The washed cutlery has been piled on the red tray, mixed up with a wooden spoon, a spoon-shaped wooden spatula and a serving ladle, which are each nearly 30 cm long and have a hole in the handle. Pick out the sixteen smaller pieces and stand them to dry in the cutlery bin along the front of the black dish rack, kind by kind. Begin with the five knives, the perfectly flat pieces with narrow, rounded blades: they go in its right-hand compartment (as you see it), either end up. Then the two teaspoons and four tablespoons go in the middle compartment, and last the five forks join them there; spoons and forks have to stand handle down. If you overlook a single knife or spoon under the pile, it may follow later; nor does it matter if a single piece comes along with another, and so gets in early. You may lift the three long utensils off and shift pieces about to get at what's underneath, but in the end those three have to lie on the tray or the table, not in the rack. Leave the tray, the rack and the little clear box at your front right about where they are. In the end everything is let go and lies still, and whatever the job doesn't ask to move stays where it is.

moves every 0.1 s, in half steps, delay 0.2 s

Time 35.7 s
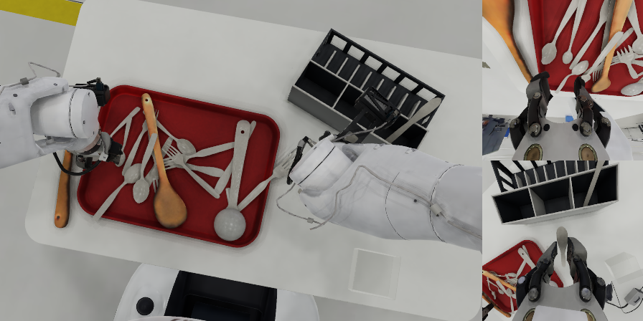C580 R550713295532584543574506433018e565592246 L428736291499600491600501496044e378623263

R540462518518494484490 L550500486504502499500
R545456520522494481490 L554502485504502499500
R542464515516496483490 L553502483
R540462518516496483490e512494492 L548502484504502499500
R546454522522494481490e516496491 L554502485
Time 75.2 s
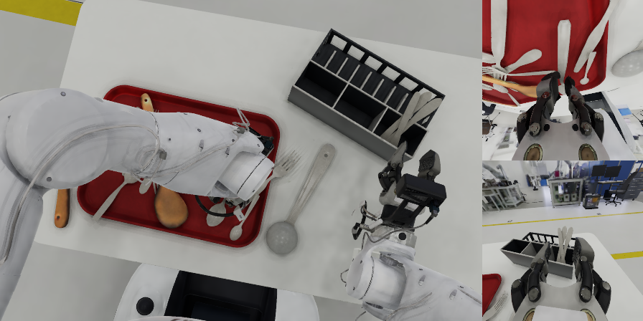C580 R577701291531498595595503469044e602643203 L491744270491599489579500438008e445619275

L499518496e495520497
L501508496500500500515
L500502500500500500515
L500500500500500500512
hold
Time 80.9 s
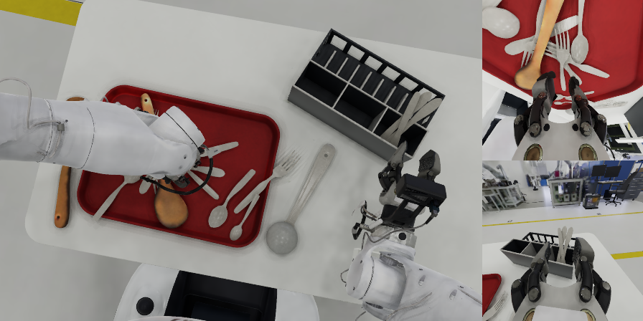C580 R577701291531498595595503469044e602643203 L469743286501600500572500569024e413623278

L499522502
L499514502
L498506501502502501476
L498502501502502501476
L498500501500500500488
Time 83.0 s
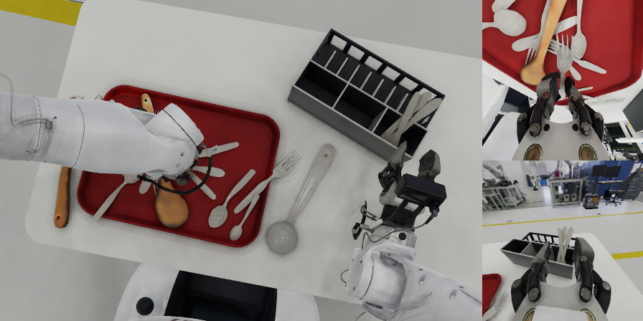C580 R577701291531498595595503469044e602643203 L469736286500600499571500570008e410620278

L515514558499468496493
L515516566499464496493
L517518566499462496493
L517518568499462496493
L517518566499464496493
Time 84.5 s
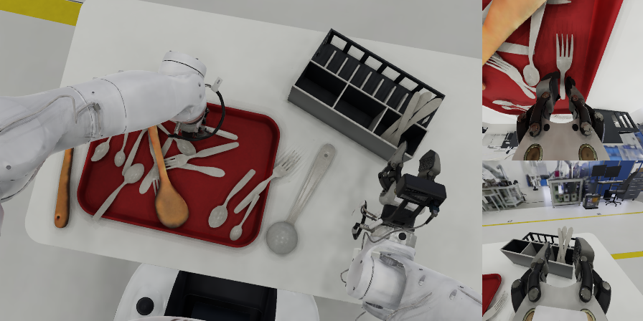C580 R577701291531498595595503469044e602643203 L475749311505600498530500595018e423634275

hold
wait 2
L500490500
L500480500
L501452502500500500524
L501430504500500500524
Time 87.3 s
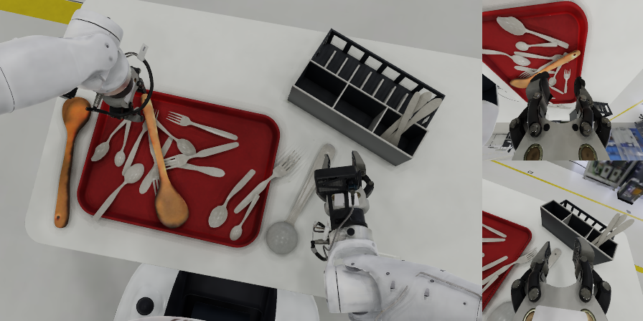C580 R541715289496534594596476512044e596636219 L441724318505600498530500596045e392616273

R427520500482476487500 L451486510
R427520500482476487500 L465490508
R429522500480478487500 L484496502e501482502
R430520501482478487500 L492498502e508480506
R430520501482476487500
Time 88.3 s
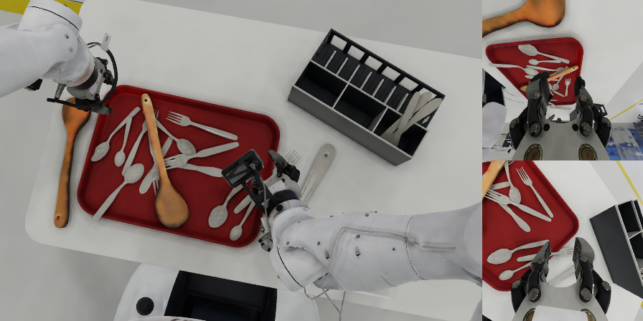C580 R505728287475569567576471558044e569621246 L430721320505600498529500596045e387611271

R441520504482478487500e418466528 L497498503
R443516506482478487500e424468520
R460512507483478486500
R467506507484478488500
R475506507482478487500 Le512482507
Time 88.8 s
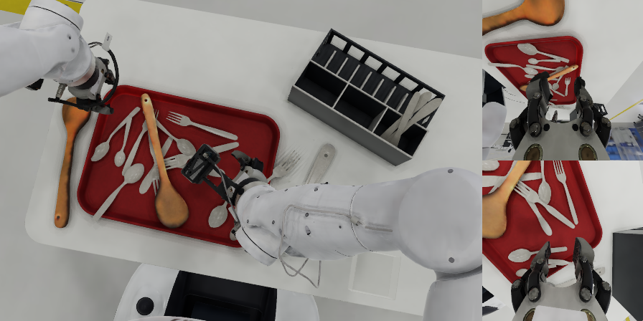C580 R490734286472583547559476577044e552615252 L430721320505600498530500595045e388609272

R475506507482478487500 Le515480508
R480504510483480486500
R482504509484480488500
R490502509491488492500e494508500
R492502509491488492500e500514500
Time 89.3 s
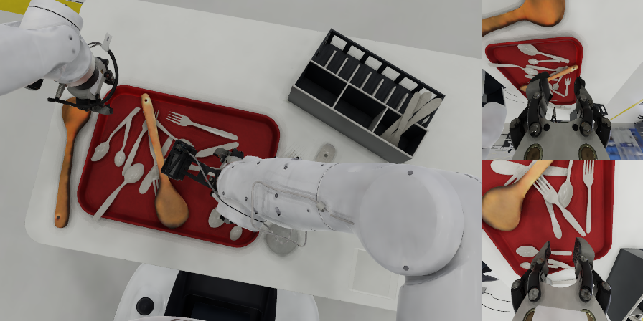C580 R484736286475594525540486591044e542612253 L431721320505600498530500595045e390607273

R487504498483484492500
R489500505490488495500 Le514484506
R489502505490488493500 Le514482506
R487506499483484490500
R489504505490490493500e496528499
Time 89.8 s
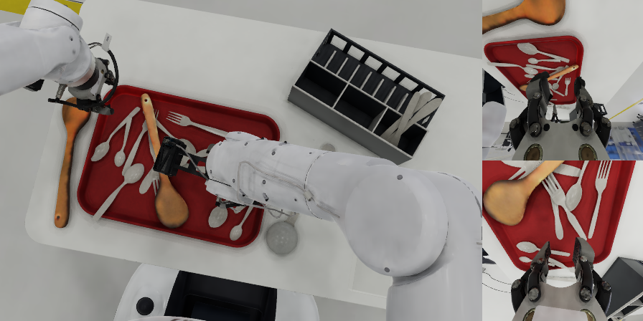C580 R483736285479597512529494596044e539614253 L430721320505600498530500595045e391606273

R493502506494494495500e508528498
R491502496491494498500
R492502500496496499500
R495500504 Le509488504
Le509490504
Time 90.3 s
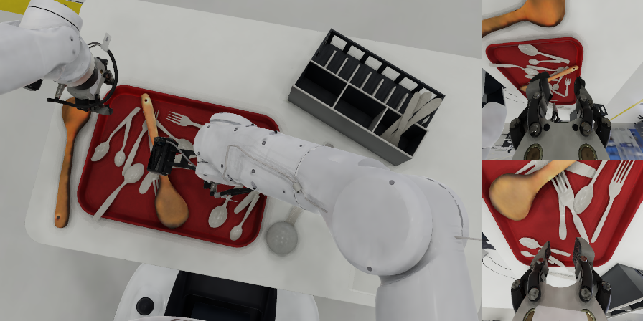C580 R481737286483599503521500598044e537618253 L430721320505600498529500596045e391605273

hold
hold
hold
hold
hold
hold
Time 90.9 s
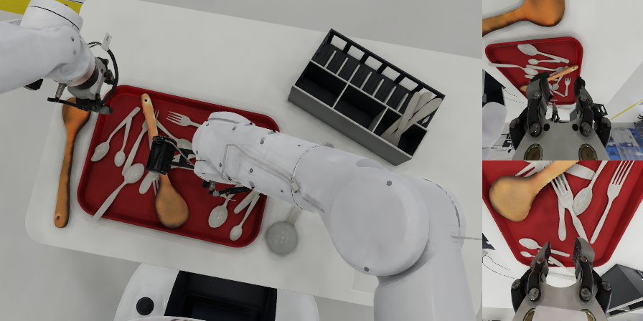C580 R481737286483598503521500598044e537618253 L430721320505600498530500596045e392604274

hold
R500512500500500500490
R500524500500500500490
R501544498500498500493
R501556498e499562490
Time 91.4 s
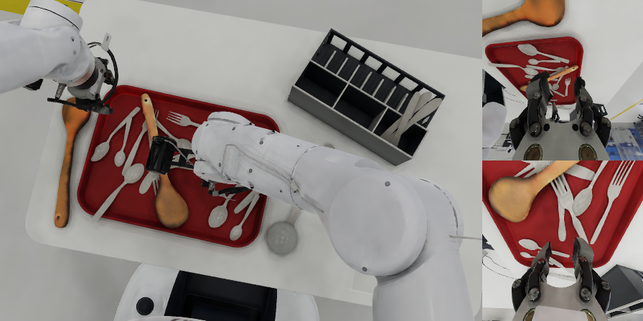C580 R480739286483598503521500598036e536621252 L430721320505600498530500596045e393604274

R501550498e505560488
R498538494
R499524498
R500518500
R501512502
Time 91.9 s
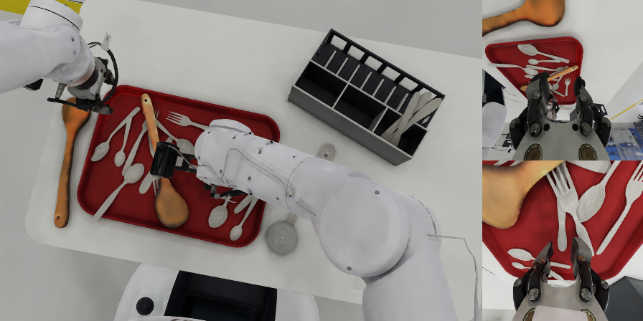C580 R480749286483598503521500598035e536631250 L430721320505600498530500596045e393604274

R502508499e509520495
R502504499500500500465e512516497
R499502498498502501465
R502502501500502500478
R502502501502500499483
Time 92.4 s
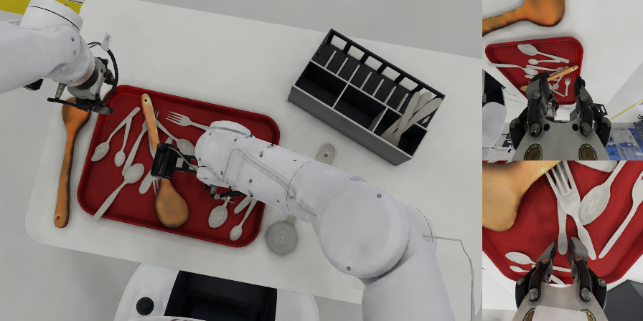C580 R480750286483598503520501598018e536633249 L430721320505600498530500596045e393604274

R502502501500500500483
R502502499500500500483
R508496498498500494490
R512490497499500490490
R522480496498500486490
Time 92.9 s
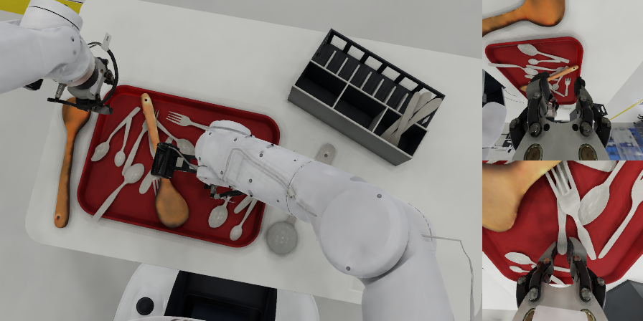C580 R481750285486599503521500598018e536632250 L430721320505600498530500596045e393604274

R530472496497500482490
R540472495496500480490e518486505
R546474493497498482490e526490503
R549478488496500485490
R549480490496500487490
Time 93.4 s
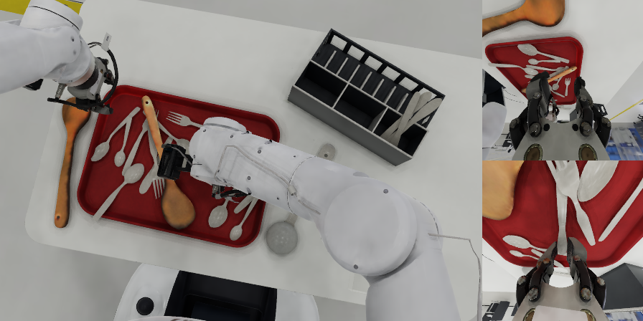C580 R490745284500600500521500598018e538629251 L430721320505600498530500596045e393604274

R532484495498500492490
R534474496499500490490
R540462493499500488490
R532458497500500492490e532474503
R520462498e532480501
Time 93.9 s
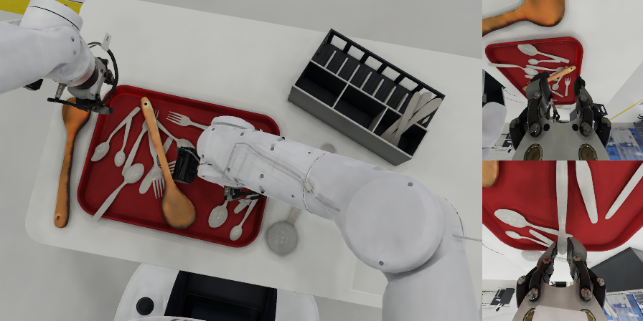C580 R500740281511599497521501598018e543625252 L430721320505600498530500596045e393604274

R506478498
R502492501
hold
hold
R509492504501496496490 L502504491502506499500
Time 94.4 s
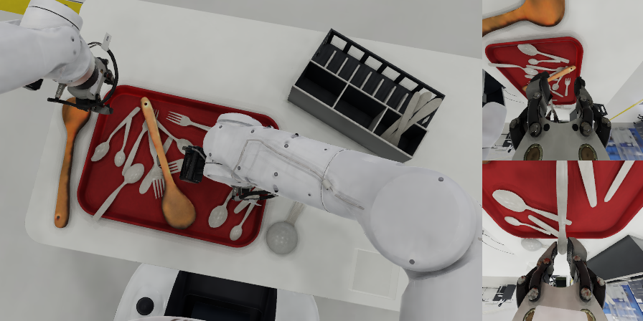C580 R503735281512599497521500598018e547621252 L430721320505600498530500596045e392604274

R519488507502494491490 L506506484502514501500
R537478514504488484490 L507512467505524503500
R551470519504482478490 L511514459509534502500
R560464522505480476490 L512518449507538502500
R560464522507480475490 L512518449507536504500
R560464520505480476490 L515518450507536504500
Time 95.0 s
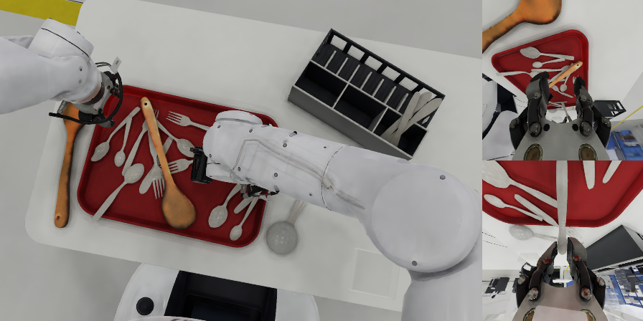C580 R513730284526596502510495599018e546616253 L433724313503600504551495586045e391603273

R560464520505480476490 L513518451507538504500
R560462522507480475490e508476500 L513516451507538504500
R560462520505480476490e508476498 L514518448507538504500
R559466518504480476490 L514518448509538504500
R562464522505480476490 L514518448507538504500
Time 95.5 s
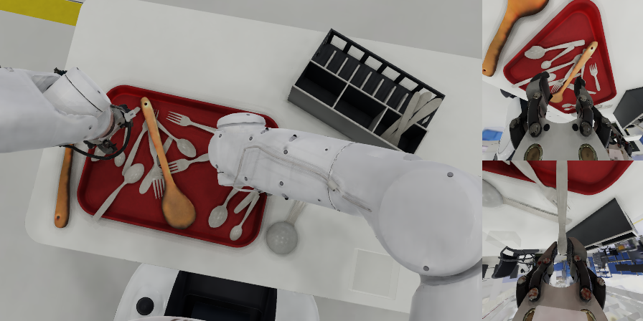C580 R528721289545588513490490599018e547609253 L437728301502599511577491563045e391603273

R562464520507480475490 L514518446507538504500
R562462520507482475490 L512520449507538504500e505514503
R562462520505482474490 L510518449507538504500e505514503
R560462522505480474490 L510516454507538504500
R560464520505480476490 L510514462507538504500
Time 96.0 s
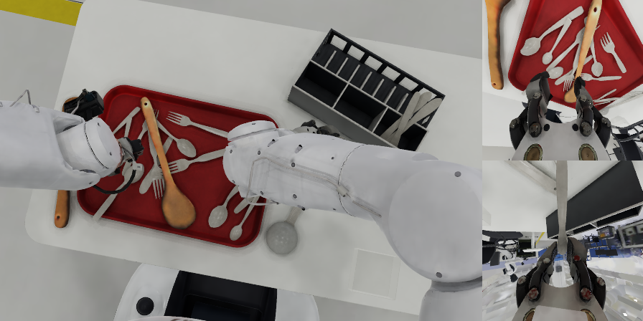C580 R545711295561574528469489595018e547602252 L440732289504598520595490529045e394604274

R561464518505480476490e489470497 L507514467507538504500
R564462519505482474490e486472496 L506512471507538504500
R562460522505480474490 L506512469507538504500
R560462520505480474490 L505510474507538504500e514508504
R561464518505482476490 L504508476507538504500e512506505
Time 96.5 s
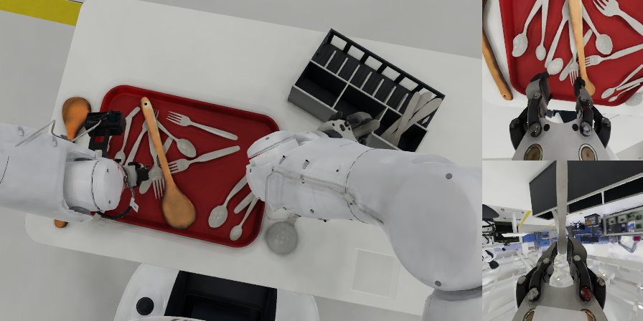C580 R560702300569558543451494587018e546597251 L443735282509596525600492494045e399605276

R562466520505482476490 L503508480507536504500
R564466519505482474490 L503508480510538505500
R561476516505482476490 L501506483509538504500
R556484515506482477490 L501506483507536504500
R539514505503488482490 L501504489506526505500
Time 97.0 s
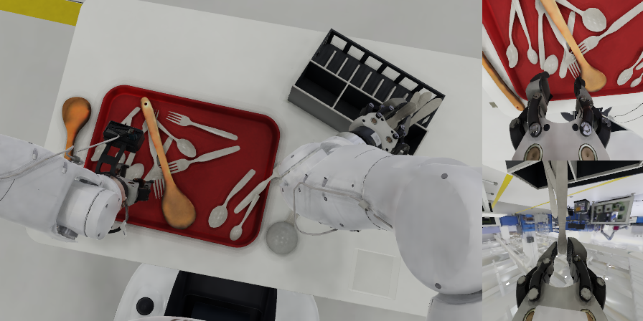C580 R573695305571542556438500578018e546596251 L444736278515595529593497463045e403605278

R522538496501494489490 L502502493505520503500
R502558493 L501500496504510501500
R495566491 L499500498
R491568490
R490568488
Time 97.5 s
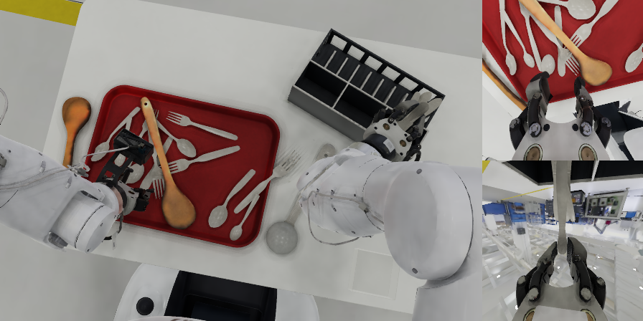C580 R578704305571535561434504575018e546605252 L444737277517594530587500450045e407605279

R493556491
R494546493
R497528497
R497518497
R498508501499498498528
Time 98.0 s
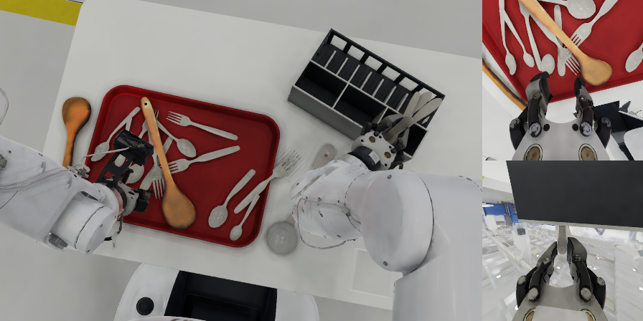C580 R576717303571535561434504575018e545617253 L444737276517594530587500450045e407605279

R499502502499498498528
R501500502502500499523
R501500502500500500506
hold
hold
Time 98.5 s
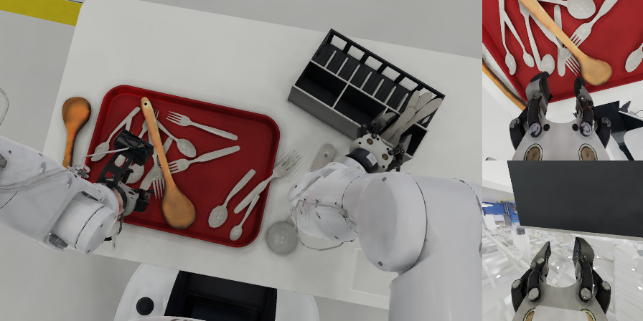C580 R576718303571535561433505574044e544619252 L444737276517594530587500450045e407605279

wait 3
R492494494
R486486487
R476474480
R473468479e478468502
R474470481e478468502
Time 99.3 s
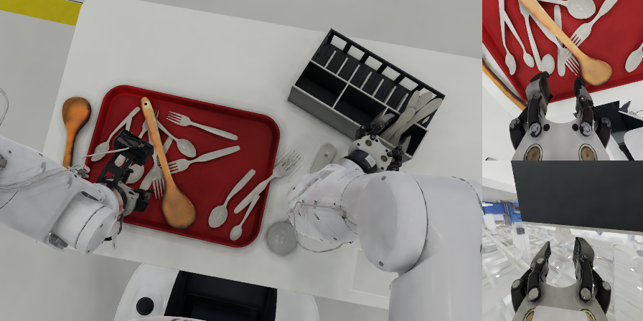C580 R573714300571535561433505574044e543616253 L444737276517594530587500450045e407605279

R479474485
R487482489
R487486491
R489488491
R490488493
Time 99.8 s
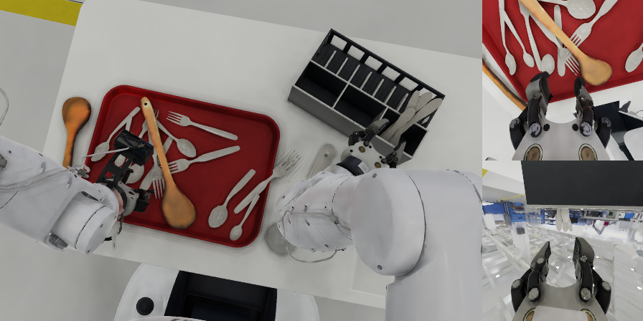C580 R569709297571535561433505574044e540611253 L444737276517594530587500450045e407605279

R491488492
R491488492
R491488492e483488499
R493492496e483490499
R496496499
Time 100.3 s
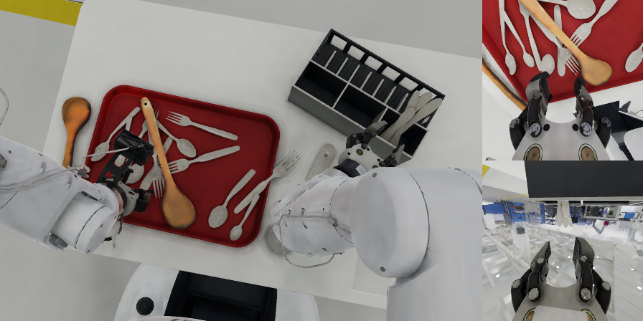C580 R568706296571535561433505574044e539608253 L444737276517594530587500450045e407605279

hold
hold
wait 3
L498512501500500500486
L498522501498500501486
L500542500498500501490
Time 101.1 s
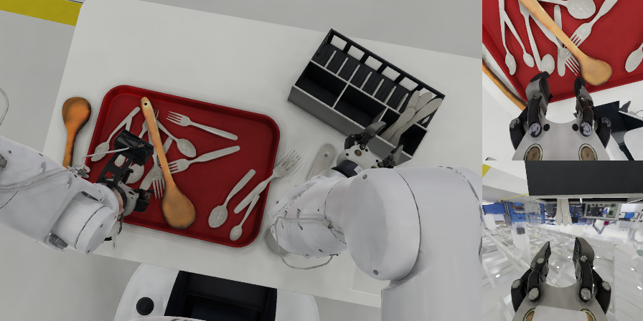C580 R567706295571535561433505574044e537607253 L444738276517594530587500451036e408608279

L502554501
L501550498
L502536499
L504524499
L504518499
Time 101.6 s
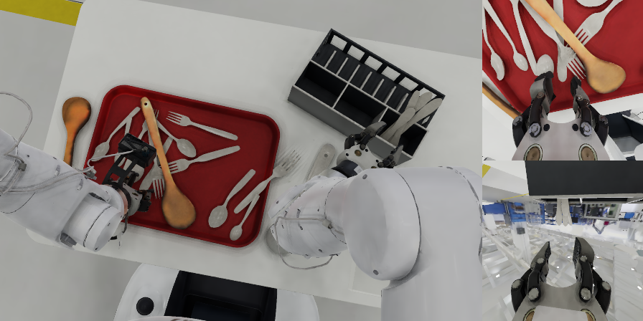C580 R567706295571535561433505574044e537607253 L444749277516594529587500451031e410615279

L504512499
L502506501
L502502501501502498469
L502502501502502499469
L500502500500500500482
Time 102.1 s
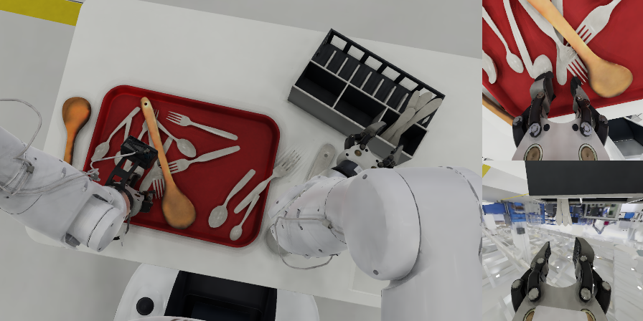C580 R567706295571535561433505574044e537607253 L444751277517594530587500451018e410617279

L500500500500500500487
L500500500500500500487
L500500500500500500487
L496494495495500504490
L493488490491500505490
L489478476487500506490e490472501
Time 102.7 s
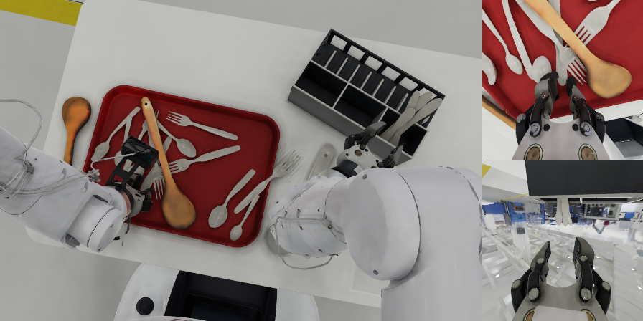C580 R567706295571535561433505574044e537607253 L444750276516595528587500451014e410616279

L484472465485500506490
L479474456489500505490
L475480449493502504490
L470486438493500504490
L470488438493500504490
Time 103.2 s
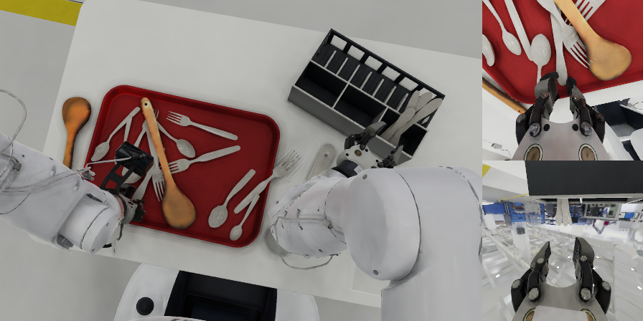C580 R567706295571535561433505574044e537607253 L439746267511598519587499451014e408612279

L472488437490500503490
L473488441490500503490
L483492463e480500495
L484478467493502504490e478486496
L481464456489500505490
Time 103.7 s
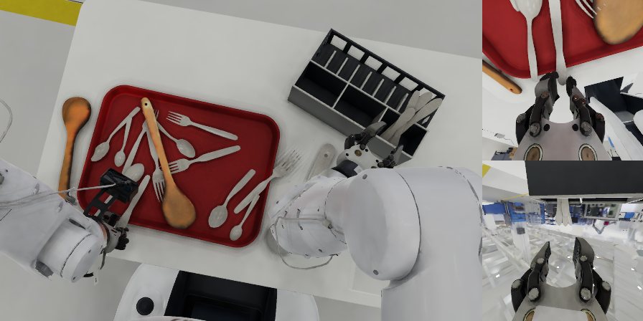C580 R567706295571535561433505574044e537607253 L432743253508599512587499451014e404610278

L486456467492500502490
L490460478
L496476493
L499490498
L503496503
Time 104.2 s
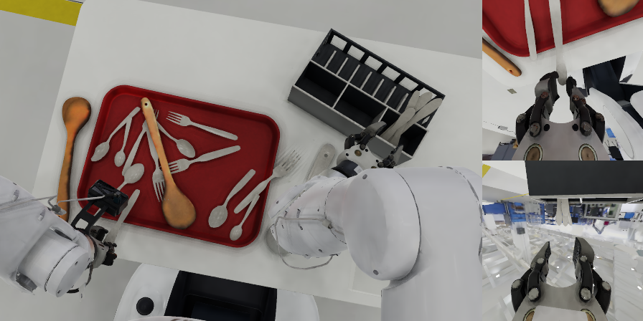C580 R567706295571535561433505574044e537607253 L428735246506600507587498451014e401605277

hold
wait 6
R491500496500502506500 L507500504504504499490
R479500492498502513500 L517500508507508496490
R460498484493504525500 L533498513516516489490
R448496479491506534500 L543496519521522486490
